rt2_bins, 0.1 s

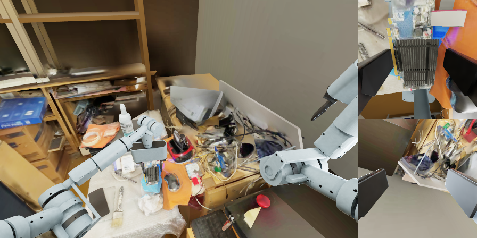R 485 -423 548, 39 -4 -92, 62 75 24, 88. L 657 134 130, 2 -2 -100, 12 -99 2, 77. Base. Camera 117 2 835, 81 0 -59, 0 -100 0

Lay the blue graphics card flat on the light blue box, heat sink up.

0 128 128 128 128 128 128 1 128 128 140 128 128 128 36 128 128 128
